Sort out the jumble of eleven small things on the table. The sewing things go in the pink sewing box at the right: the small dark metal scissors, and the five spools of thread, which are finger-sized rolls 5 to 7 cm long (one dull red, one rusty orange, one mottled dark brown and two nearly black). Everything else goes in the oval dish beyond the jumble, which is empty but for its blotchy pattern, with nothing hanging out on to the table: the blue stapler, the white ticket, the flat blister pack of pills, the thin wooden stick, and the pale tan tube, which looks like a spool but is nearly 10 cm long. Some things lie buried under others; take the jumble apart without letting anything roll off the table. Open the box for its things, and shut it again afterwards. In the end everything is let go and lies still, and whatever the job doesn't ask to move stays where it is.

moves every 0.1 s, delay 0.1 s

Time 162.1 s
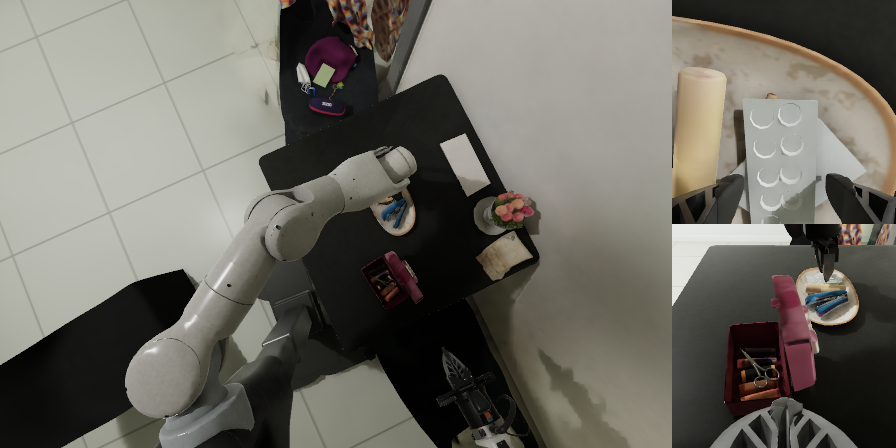C586 R570681184463550579591500542000e531660088 L543721302510599511445497584044e476619260

Re505488490 L504470485498501501460
Re506485487 L505475485498501501471
R501502498 L506480480498500501491
L507482473
R492507501502505501500 L510482468498501501500e504478494
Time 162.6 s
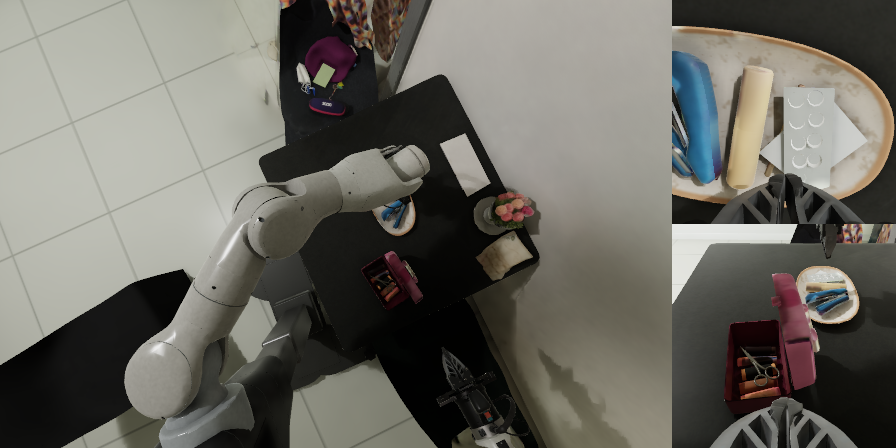C586 R570681184463550578591500543000e530659084 L545708294508599508445497583000e475609261

R484515502503509501500e483502472 L510483467e506479492
R475523501503510501500e475506468 L509484469500501501500
R472526501502511502500 L508485468499501502500
R470526501503512503500 L509486468
R471524501504512502500 L509486469498501501500
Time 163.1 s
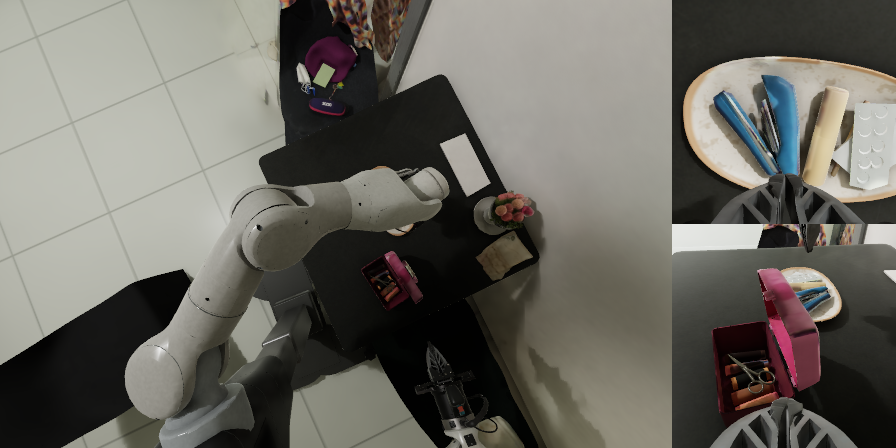C586 R561690185481545587597498522000e518663074 L550700278506600506445498584000e477600257

R470525502504511502500 L508488467
R469525503504511503500 L509489467499500501500
R470525506504512503500 L510491465499500502500
R470525508504512503500 L510492466499501502500
R471525511503509503500 L510493466498501501500
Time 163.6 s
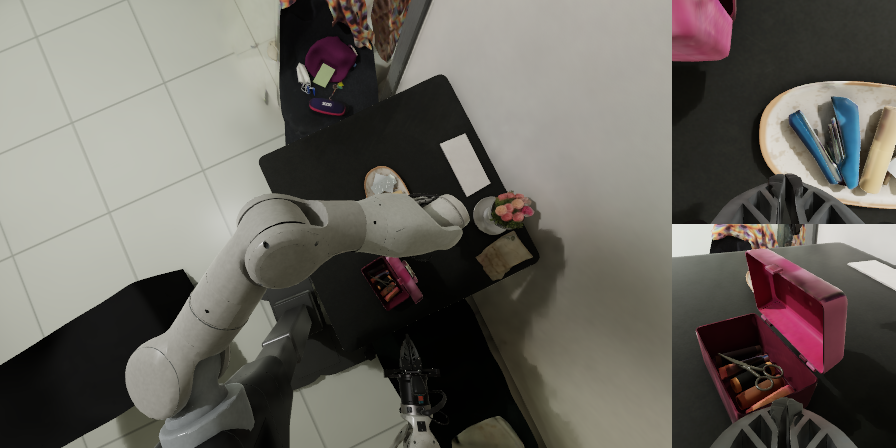C586 R549703187502538592600498499000e502669067 L555694261503600504445498584000e481595252

R472525514503505502500 L510494467e507499493
R474524518504504502500 L510495466499500501500e508501493
R478525517503504503500e482514512 L508499465
R484516511501502503500e489509509 L505501478
R487513510501502502500 L503501483499500501500
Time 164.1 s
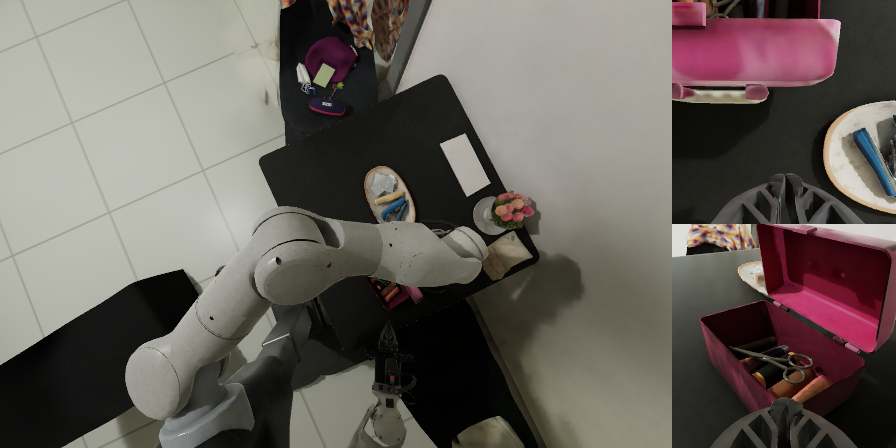C586 R540714194510534593600499490000e491675071 L560692246502600502446499584000e486594247

R488513512502502501500 L504501481
R485514512502501502500 L506501481499500501500
R489511509 L504501485
R490509508501501502500 L503501489
R492507507 L502501490e502506501
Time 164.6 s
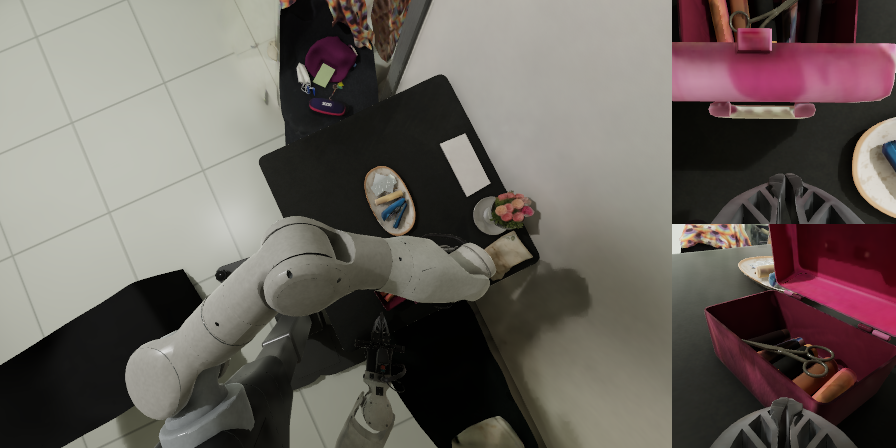C586 R537719199513533594599499487000e487678074 L562691238501600501445499584000e488594244

R491506506502501501500 L502501491499500501500e502506501
R493505505 L501502492
R492506504 L502501494
R493505504 L501501493
R493505505501501502500 L501501493
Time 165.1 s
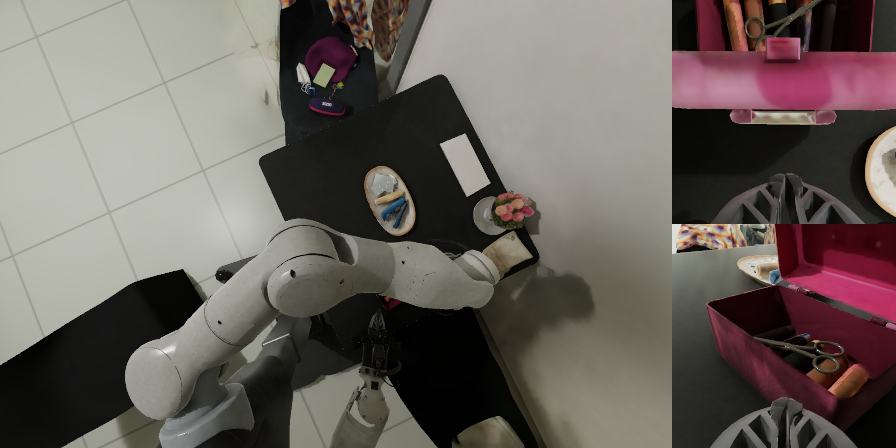C586 R535721200514531594599499486000e485679076 L563691235500600501445500584000e489595243

R494503504 L501501494
R495502503 L500501496
R496501502 L499501498
R496500502
R496500502
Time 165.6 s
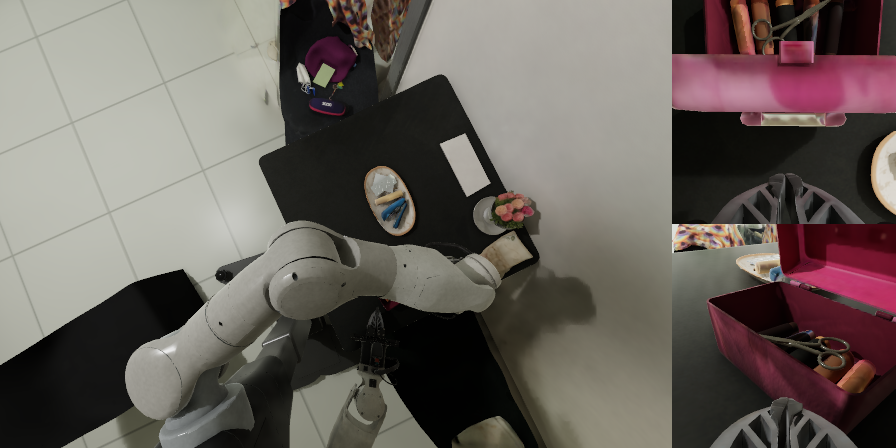C586 R535722201515531594599499484000e485680077 L563691233500600501445499584000e490595243

R496500502
hold
hold
hold
hold
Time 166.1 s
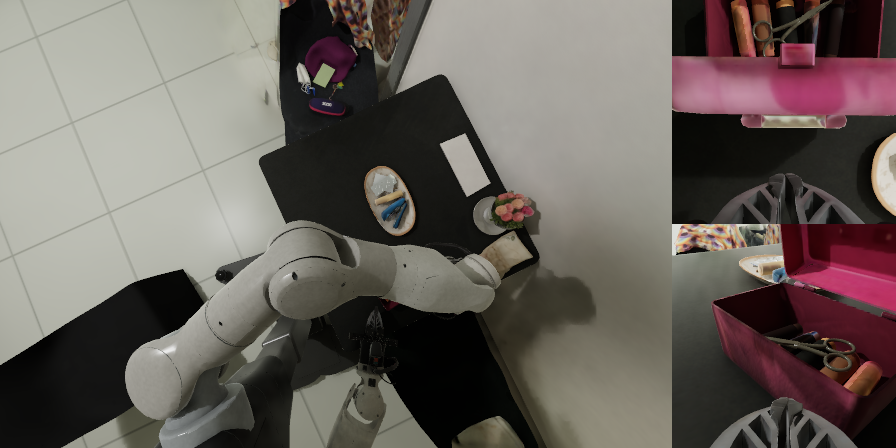C586 R534722202514531594599500485000e486680077 L563691233500600501445500584000e490595243

R500501505 L497507497
R499503511 L495513494
R499504514 L492514492
R499505514 L491513491
R499504514 L487508489
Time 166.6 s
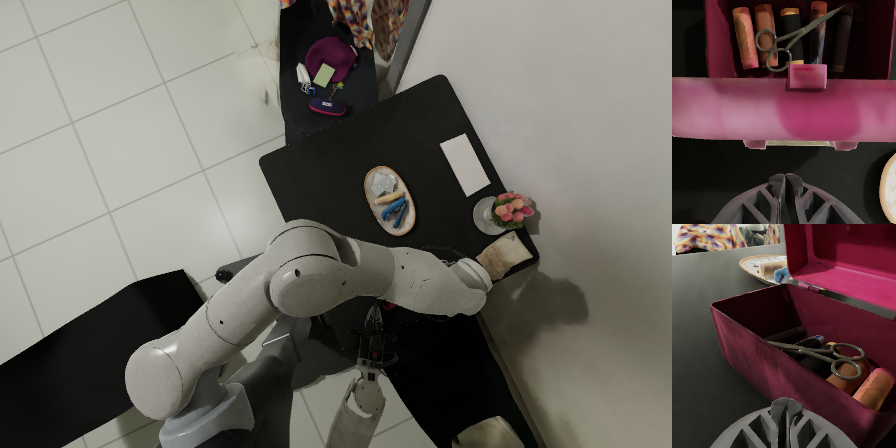C586 R534724206514531594599500485000e486681080 L560696230500600500445500583000e489596244

R499504513 L484504486
R499502508 L484499487
R500501503 L483499487e491496509
L483501488e491499509
L482503487
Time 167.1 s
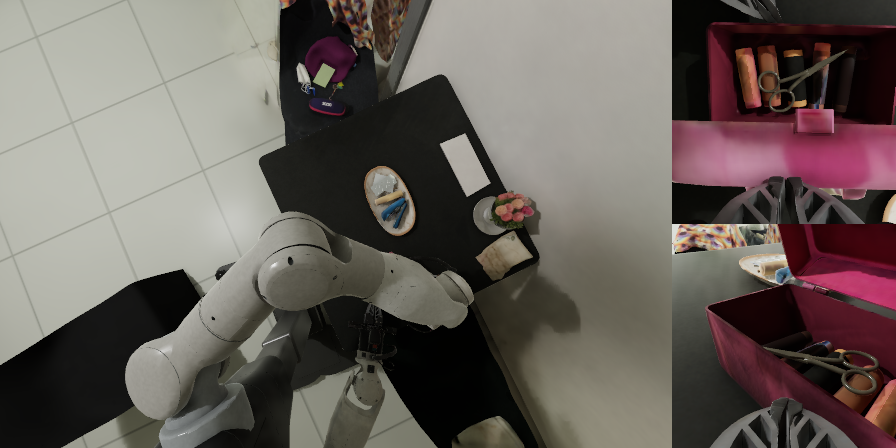C586 R533725210514531594599500485000e487683084 L552698224500600500445500583000e486594247

L482505488
L484506489
L484509490
L485510490
L486512491
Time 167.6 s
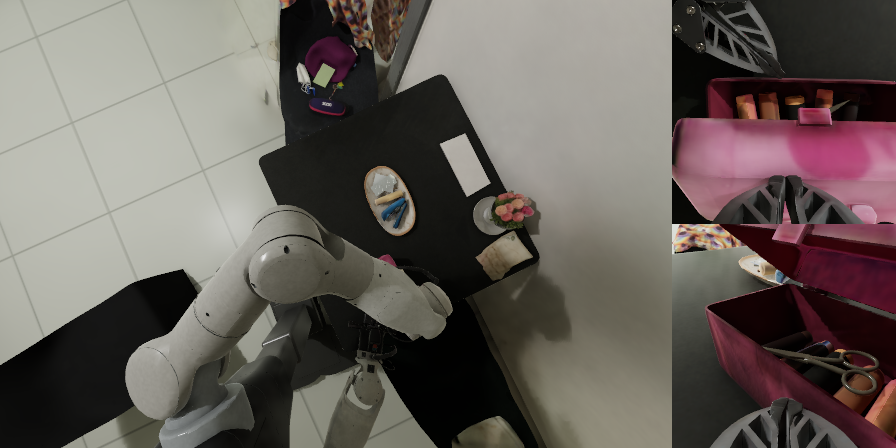C586 R533725210514531594599500485000e487683084 L543702218500600500445500583000e484594249

L488513493
L491511496e499508504
L494509497e499508504
L496508497
L496507497
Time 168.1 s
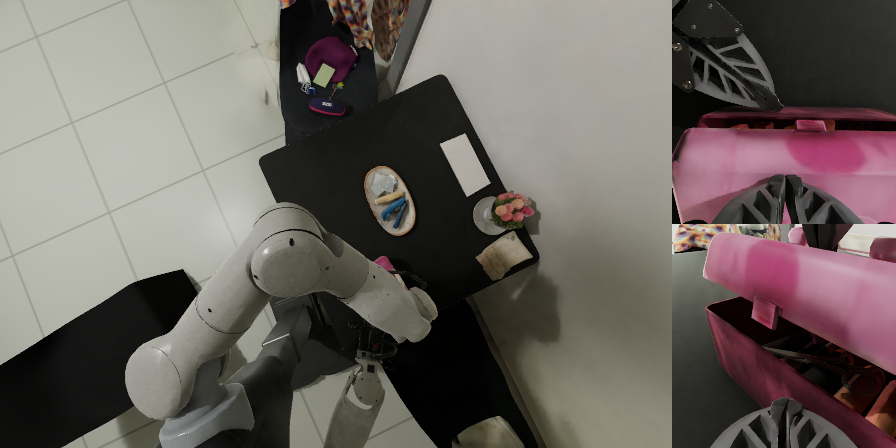C586 R533725210514531594599500485000e487683084 L539707215500600500445500584000e484596250

L498504498
L498504499
L498505499
L497506499
L498506499
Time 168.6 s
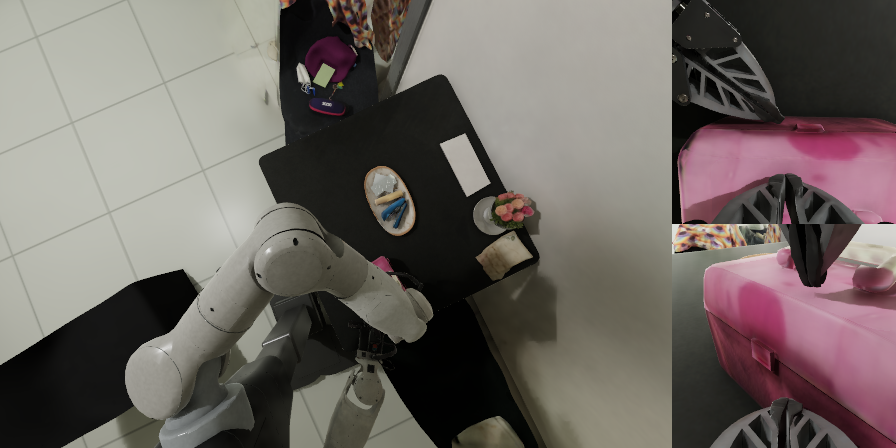C586 R533725210514531594599500485000e487683084 L538709214500600500445500583000e484597250

L498505499
L499503499
hold
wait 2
R499495490 L501494502498501499500
R498490481 L501487504497501499500
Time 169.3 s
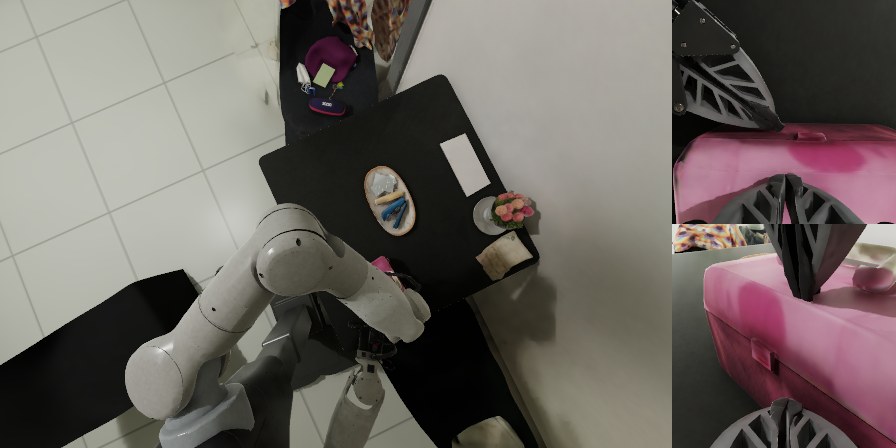C586 R533724209514531594599500485000e486681081 L537710214500600499446501584000e482597251

R498485475 L499478509496500498540
R498483473 L495473510494500497540
R502478471500500499540 L492468511493500496540
R506474471500500499540 L490466512493500496540
R510469472500500500540 L491469511494500497538e463498519
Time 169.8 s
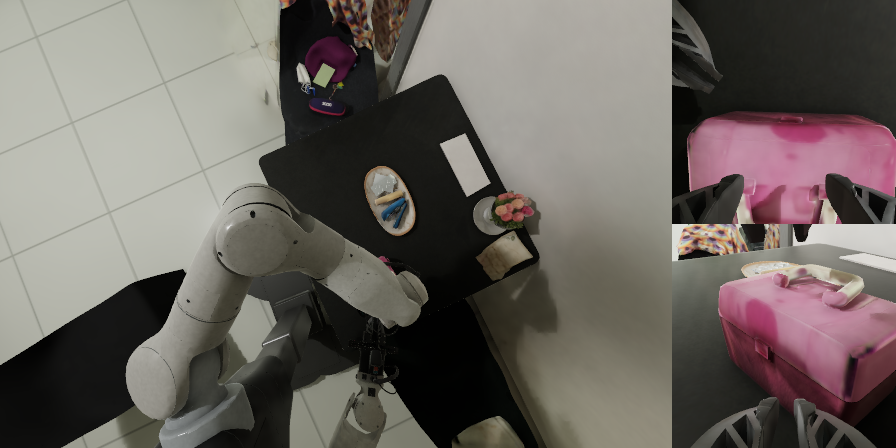C586 R533716196515531594599500485021e485676071 L535698219504599490446511583052e472593258

R511467472500500500540 L492473510494500497522e468502516
R510472478501500499538 L495480506495500497507
R507480484500500499523e496490488 L497485505497500498500
R503489491500500500508e496496495 L498493502
R501495497 L500497501
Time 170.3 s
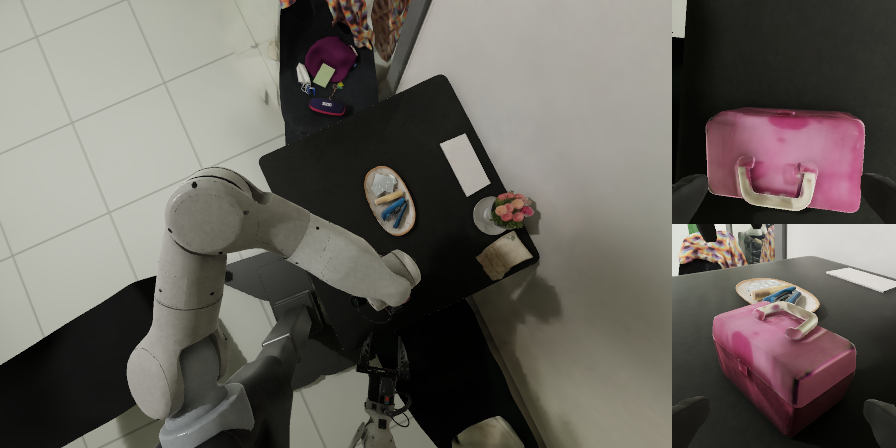C586 R538703185515531594599500484082e485668061 L532687223509598481446521582081e459592264

hold
hold
hold
hold
hold
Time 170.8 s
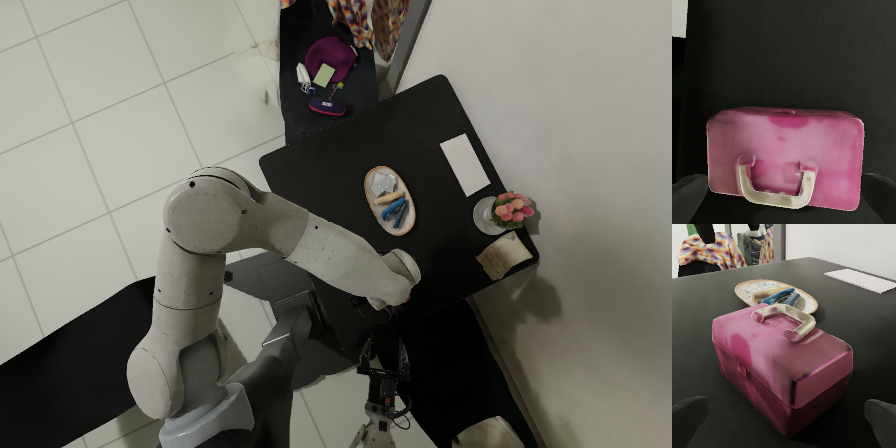C586 R538703185515531594599500484082e485668061 L532687223509598481446521582081e458592264

hold
hold
hold
hold
hold
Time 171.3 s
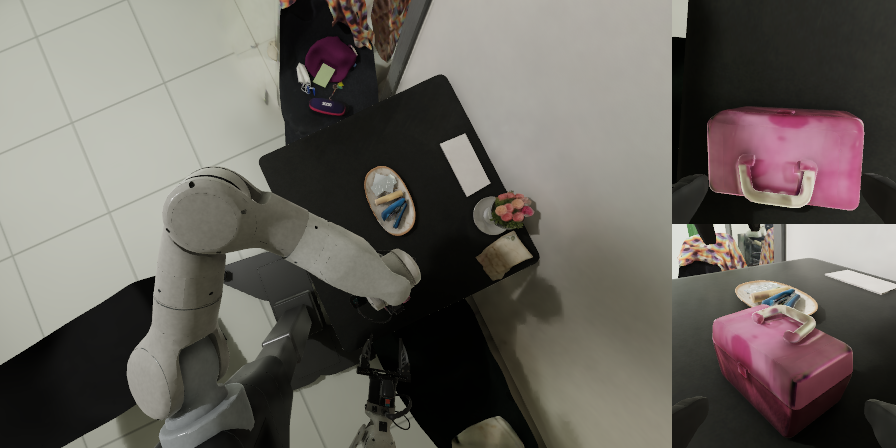C586 R538703185515531594599500485082e485668061 L532687223509598481446521582081e458592264

hold
hold
hold
hold
hold
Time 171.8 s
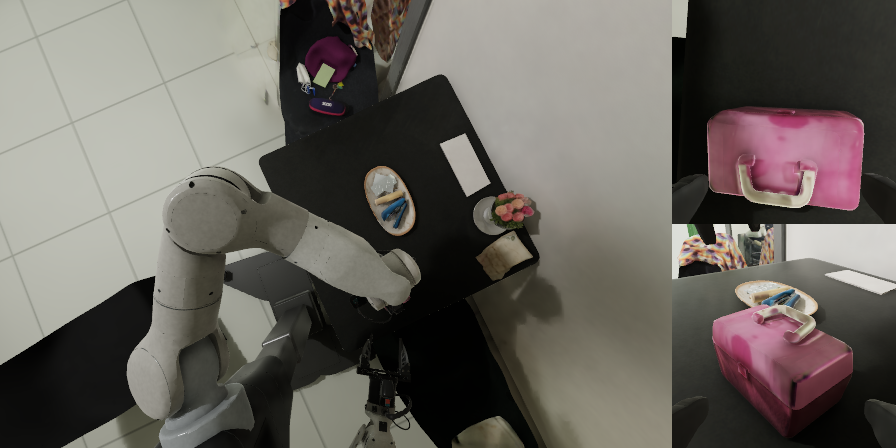C586 R538703185515531594599500485082e485668061 L532687223509598481446521582081e458592264

done
